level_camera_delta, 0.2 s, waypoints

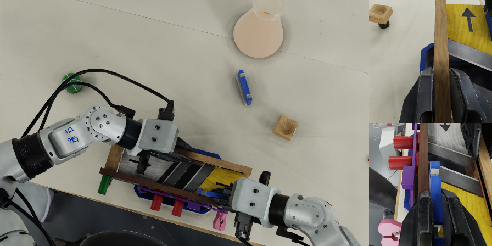R 55 798 83, -83 50 25, 28 -2 96, 8. L 5 812 157, 83 50 -23, -27 -1 -96, 12. Camera 918, 0 97 25, 100 0 0

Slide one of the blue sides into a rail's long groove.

R501501496498498500492 L500500500499500501488
